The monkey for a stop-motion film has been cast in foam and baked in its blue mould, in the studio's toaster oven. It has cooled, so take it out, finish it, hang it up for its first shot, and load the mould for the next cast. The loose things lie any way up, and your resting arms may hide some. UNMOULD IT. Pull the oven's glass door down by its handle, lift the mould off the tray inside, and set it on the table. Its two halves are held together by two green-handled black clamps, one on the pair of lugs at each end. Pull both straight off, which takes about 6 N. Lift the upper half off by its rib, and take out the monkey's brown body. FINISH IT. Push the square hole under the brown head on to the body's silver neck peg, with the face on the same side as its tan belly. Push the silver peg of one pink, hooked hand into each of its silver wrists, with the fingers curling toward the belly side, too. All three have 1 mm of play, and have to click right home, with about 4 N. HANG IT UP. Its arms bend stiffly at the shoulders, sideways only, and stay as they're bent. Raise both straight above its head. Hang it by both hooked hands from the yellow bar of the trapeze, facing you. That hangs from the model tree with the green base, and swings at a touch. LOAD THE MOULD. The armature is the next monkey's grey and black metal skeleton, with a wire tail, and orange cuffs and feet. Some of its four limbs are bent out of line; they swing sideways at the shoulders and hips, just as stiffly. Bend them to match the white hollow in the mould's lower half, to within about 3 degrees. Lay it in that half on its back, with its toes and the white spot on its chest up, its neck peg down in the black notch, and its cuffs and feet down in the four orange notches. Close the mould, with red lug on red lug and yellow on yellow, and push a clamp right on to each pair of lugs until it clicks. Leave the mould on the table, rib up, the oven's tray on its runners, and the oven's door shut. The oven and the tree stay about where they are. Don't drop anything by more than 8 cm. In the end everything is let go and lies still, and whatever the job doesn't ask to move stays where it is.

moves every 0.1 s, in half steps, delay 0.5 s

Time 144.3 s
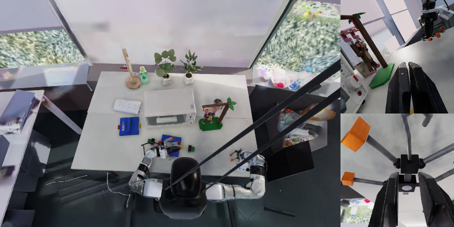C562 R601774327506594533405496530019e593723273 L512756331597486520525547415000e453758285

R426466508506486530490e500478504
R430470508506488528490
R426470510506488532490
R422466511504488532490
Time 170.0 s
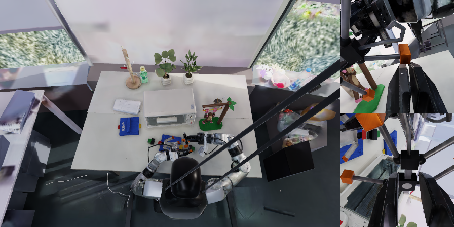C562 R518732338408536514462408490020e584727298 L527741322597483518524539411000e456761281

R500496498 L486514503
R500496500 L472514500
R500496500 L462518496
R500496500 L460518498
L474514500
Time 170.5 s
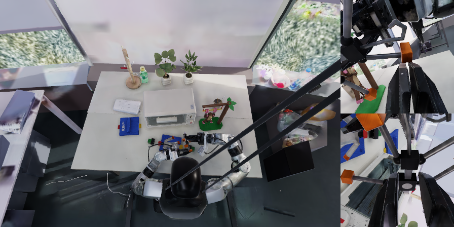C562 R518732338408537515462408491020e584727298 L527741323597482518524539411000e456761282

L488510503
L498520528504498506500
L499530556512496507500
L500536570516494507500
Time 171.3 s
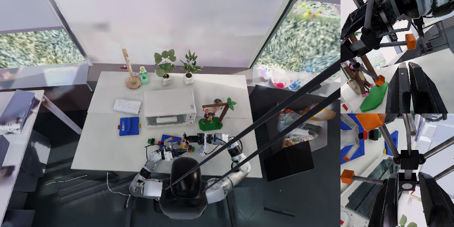C562 R518732337408537514462408491020e584727298 L520742325596480518525542413000e454760281

L499522524504498506500
L502520526504498506500
L499520522502498506500
L501518520502498506500
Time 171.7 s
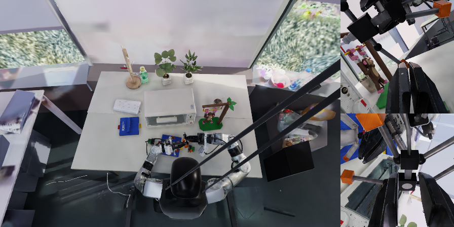C562 R518732337408536514462408491020e584727298 L520746335596480519527550418000e459760289

L501518518502498506500
L501518518502498506500
L501516518502500506500
L501514512500500506500
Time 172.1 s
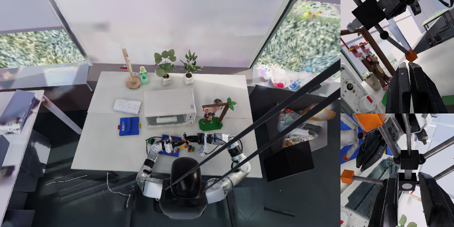C562 R518732337408536514462408491020e584727298 L520748339596480519527553420000e461760292

L502512506500500506500
L502510502
L502510504
L502510504
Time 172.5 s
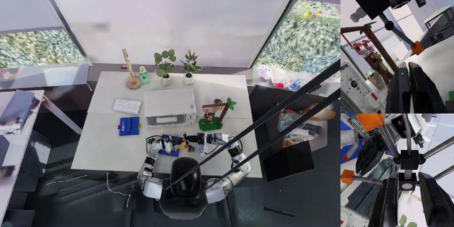C562 R518732337408536514462408491020e584727298 L520749342596479520528556422000e463759294

L502510504
L502506502
L502504500
hold
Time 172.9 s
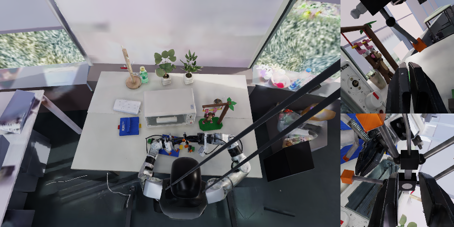C562 R518732337408536514462408491020e584727298 L520749342596480520528557423000e463759295

hold
hold
hold
L514498501
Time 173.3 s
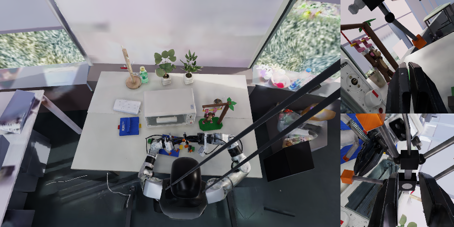C562 R518732337408536514462408491020e584727298 L520750343596481520527557423000e464759295

L528494504498500500500
L538492504
L540492504
L527496490
L515498477
L508498467
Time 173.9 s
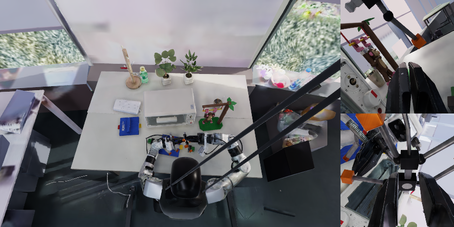C562 R518732337408536514462408491020e584727298 L520750343596482520527557422000e464759296

L508496463
L508496469
L505492476
L505490478
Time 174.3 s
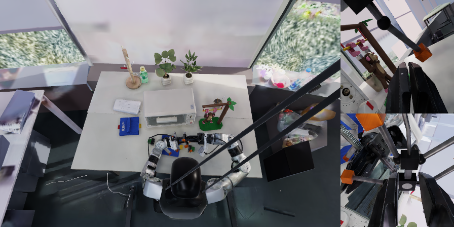C562 R518732337408536514462408491020e584727298 L527749343596482521527556422000e466759296

L503488478
L503486478
L501484478
L501488484
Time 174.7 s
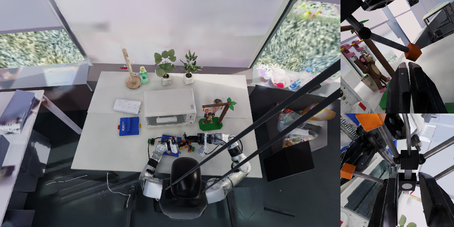C562 R518732337408536514462408490020e584727298 L528749339596483521527556421000e465761292

L501490490
L502494494
L502494494
L502494494
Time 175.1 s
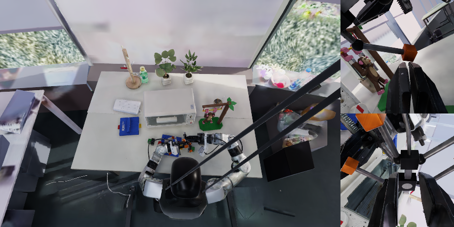C562 R518732337408536514462408491020e584727298 L528748336596484521527556421000e463761290

L502494494
L502496494
L502496496
L502496496
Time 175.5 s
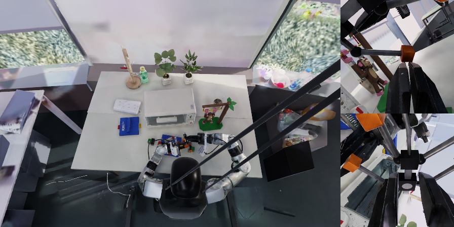C562 R518732338408536515462408491020e584727298 L528748335596484521526556421000e463762289

hold
hold
hold
hold
hold
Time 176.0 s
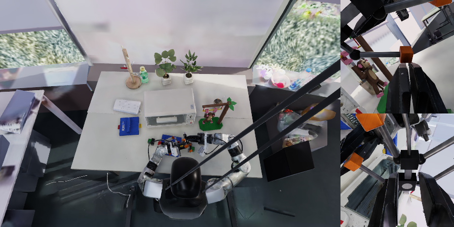C562 R518732338408536515462408491020e584727298 L528747334596483520527556422000e463762289

L498498498
hold
hold
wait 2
L498504506
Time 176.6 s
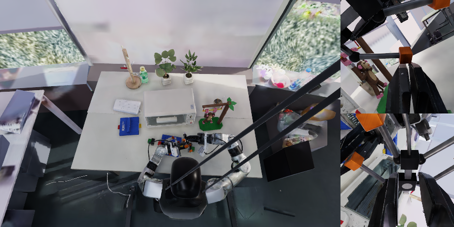C562 R518732338408536515462408491020e584727298 L528747334596483520526556422000e463762289

L499508510
L499508510
L498508508
L484510503
L470510500
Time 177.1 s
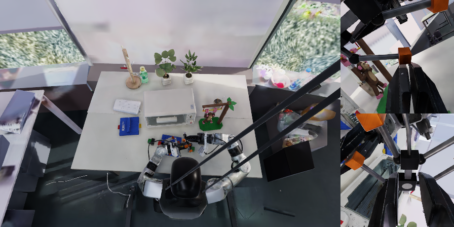C562 R518732338408536514462408491020e584727298 L528747333596483520526556422000e463762288

L460512498
L458514499
L472512500
L484510503
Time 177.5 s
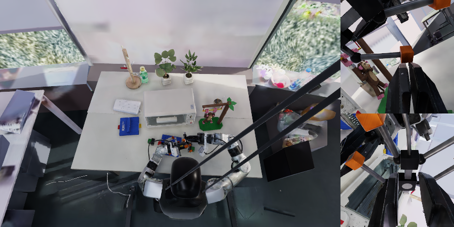C562 R518732337408537514462408491020e584727298 L528747334596482520527557422000e463762289

L486488497508498504500
L479466489522494507500
L475448483533492508500
L475446483535492510500
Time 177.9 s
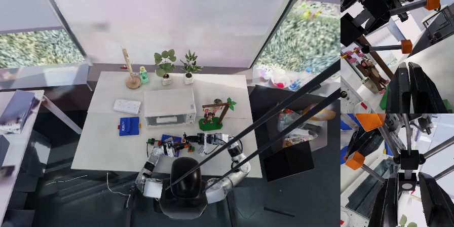C562 R518732337408537514462408491020e584727298 L523748333596481519527557423000e460761288

L475446485535490510500
L475448485535490510500
L475448487535490510500
L473446488535488508500
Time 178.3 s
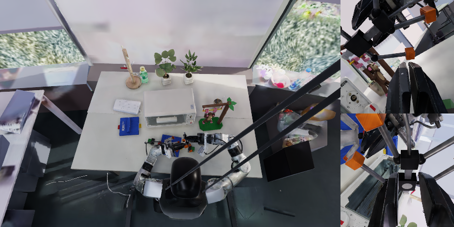C562 R518732337408537514462408491020e584727298 L519743331596480519527564428000e457760287

L473446490533488508500
L473444490535488508500
L480466497520490507500
L488486505508494504500
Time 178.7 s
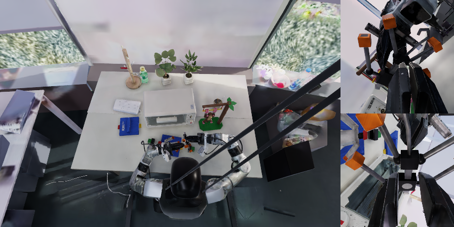C562 R518732337408537514462408491020e584727298 L516732327596480517527580446000e453757286

L493500510
L493504512496496502500
L493506512494496502500
L493506512496496502500
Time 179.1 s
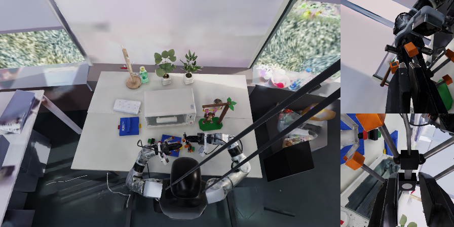C562 R518732337408537514462408491020e584727298 L513723324596480517525590465000e449755286

L497506510
L498504506
L498504502
hold
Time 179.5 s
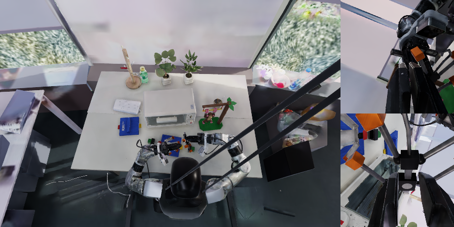C562 R518732337408536514462408491020e584727298 L512721323596479516525592470000e448754287

hold
hold
hold
L512498501
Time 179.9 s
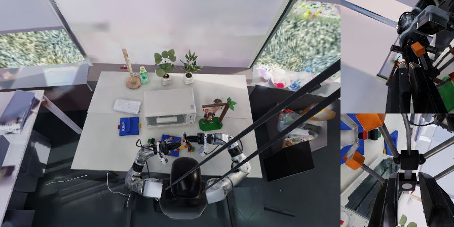C562 R518732337408536514462408491020e584727298 L511721324596480518525592469000e448754287

L524494505
L534492504
L536492504500498500500
L528502492
L519508483
L511508481
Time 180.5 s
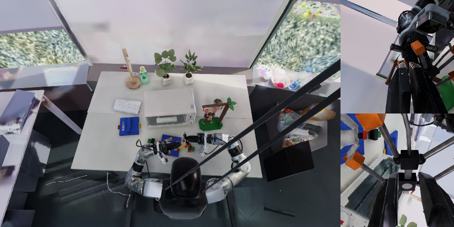C562 R518732337408536514462408491020e584727298 L512721325596481519525592469000e448754287

L511510483
L511512483
L511514483
L511514483
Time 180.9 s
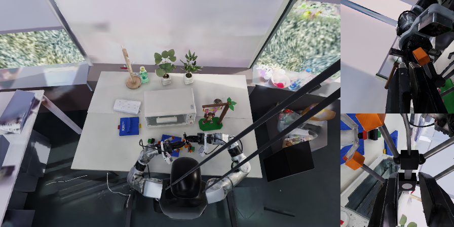C562 R518732337408537514462408491020e584727298 L516720325596481520525592469000e450754290

L511514485
L511512485
L509508489
L508504492
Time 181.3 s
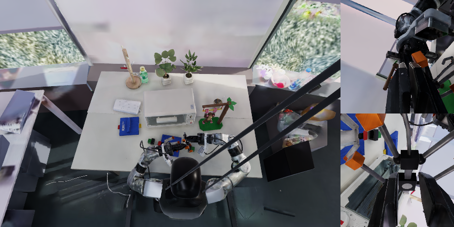C562 R518732337408537514462408491020e584727298 L517722323596480520526591469000e450755287

L506502494
L506502494
L504502494
L504502494
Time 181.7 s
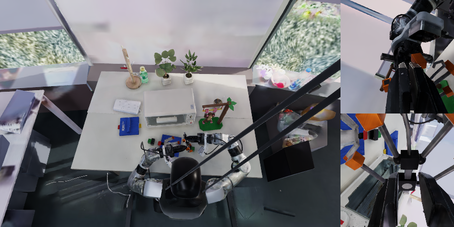C562 R518732337408537514462408491020e584727298 L518723321596480521525592469000e451756286

L504502494
L504502496
hold
hold
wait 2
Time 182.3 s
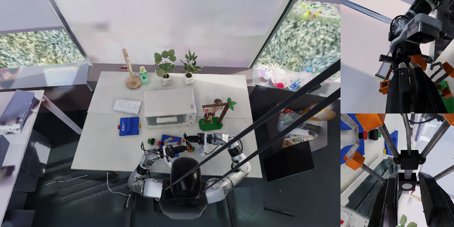C562 R518732337408537514462408491020e584727298 L519724321596480520525592469000e451757285

L498498502
L496496502
L496496502
L496496502
L484498501
L472500498
L462502498
L460500498
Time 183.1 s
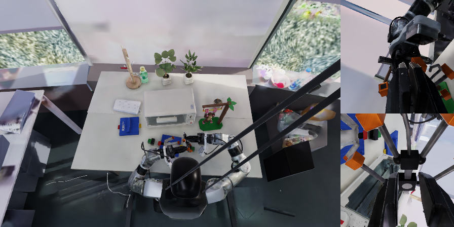C562 R518732337408537514462408491020e584727298 L519724320596481519525592469000e451757285

L446502505496492494540
L433508514489486491540
R492514502509490489490 L430514528481478487531
R484528503517480481490 L432514536477472485512
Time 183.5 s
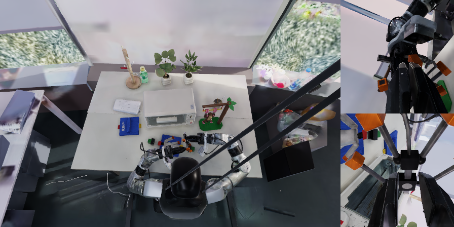C562 R518732338408536515462408491020e584727298 L517725320597482519523592469000e450756283

R480542507523476475490 L436514542473470486500
R484552507522476471490 L436514544473468484500
R484550507522474471490 L435516546473466484500
R484548507522474471490 L435518546473466484500
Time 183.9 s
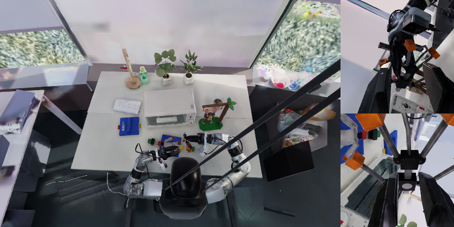C562 R518732338408536515462408491020e584727298 L509727320596482523526590466030e447755277

R485548509522474471490 L435516546473466484500
R486548509524476471490 L435518546471466484500
R487546511524474471490 L432520544471466484500
R487544511524474471490 L432520544471466484500
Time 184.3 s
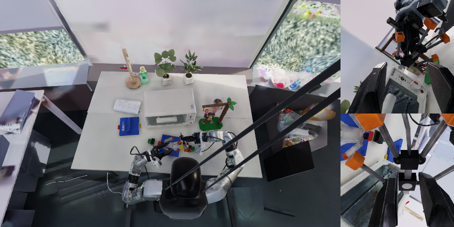C562 R513737338411546505455415472020e577728305 L498733326588481544539581456042e446754269

R489544513524476471490e463482520 L431520544471466486500
R491548515526478468490 L431522544471466486500
R487550511526474466490 L430524542471464486500
R485548511526472468490 L430524542471464486500
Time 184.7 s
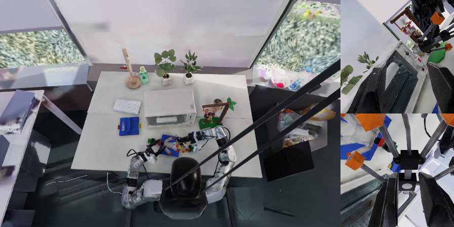C562 R509744339419558498450428452020e569728311 L488737333577485562554569451042e446754264

R489548515528474468490 L430524542471466488500
R487548515528474468490e479466509 L432522540471466488500
R485546513528474470490e475464510 L430522542471466488500
R485548513526474470490 L430522540471466488500
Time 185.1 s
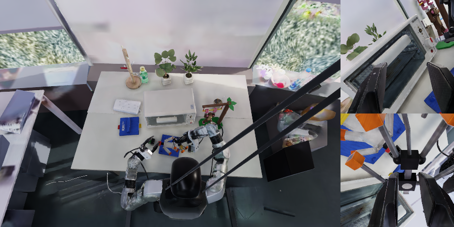C562 R505751339428569494450442435020e562726315 L478742340563492578568554451042e445753262

R487550513524474471490 L428522540471466488500
R487546517528474470490 L428524540471464488500
R489542521530474470490 L428524540471464488500
R489542519528474470490 L428524538469464488500
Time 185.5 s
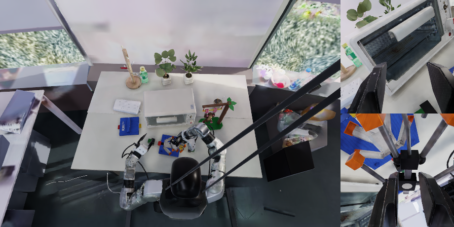C562 R501757341441581494455461420020e556722317 L468748347547504588580540456042e444752263

R489542521528474470490 L426524536469464488500
R491544523528474470490 L426526536469464490500
R501528522521484481490 L426526534471464490500
R509514519513494489490 L426528534469466490500
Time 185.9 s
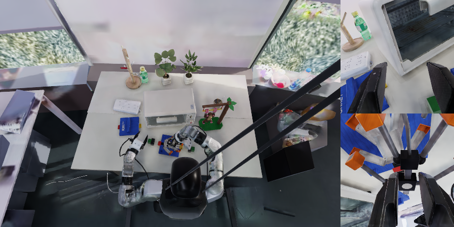C562 R497765341455589496465478409020e549718319 L458753354531518594590526465042e443751267

R513504517508502494490 L434528530471468490500
R511502515508502496490e494480498 L439522526475472491500
R509500515508502496490e494476498 L449518519479476491500
R509500512506500496490 L463508512488484497500
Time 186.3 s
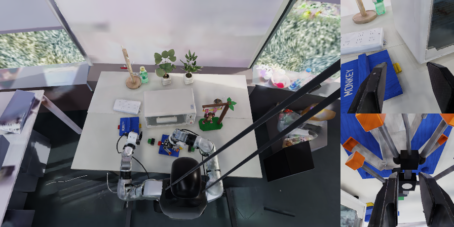C562 R492771341468595501481494402020e541715319 L447758361515533593597514480042e441749274

R509504510 L469504510490486497500
R504500508 L469498510492486498500
R504500508 L469496512494486498500
R502498506e494478496 L471496510494488498500
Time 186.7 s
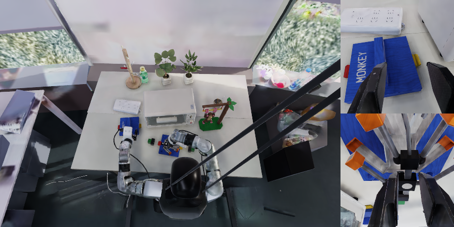C562 R493772342470595503482497402020e539714318 L438763366503548588600505494042e441747283

R498498502e492476496 L473494512496488500500
R500500500 L473494512496488500500
R502504500 L473494510496488500500
L474494508496490500500
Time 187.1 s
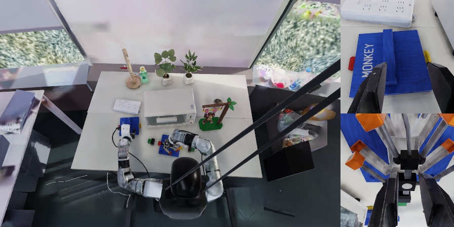C562 R494773343471596504482499402020e539712318 L435766368499555584600502500042e441746287

L478490505498494502500
L482486503502496504500
L486484503502496504500
L488480505504496504500
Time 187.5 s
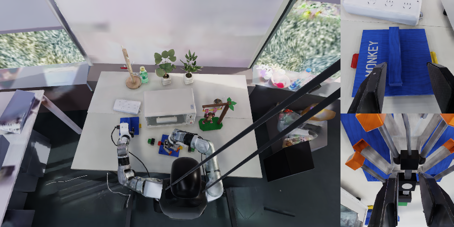C562 R494773343472596505482500402020e538710318 L433767370496558581600499505042e441744290

L488482505504496504500
L490484505
L492488504
L496490502
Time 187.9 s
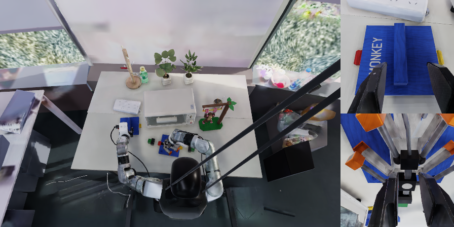C562 R494773343472596505482499402020e538710318 L431768370495561579600499507042e442744292

L496494500
hold
hold
hold
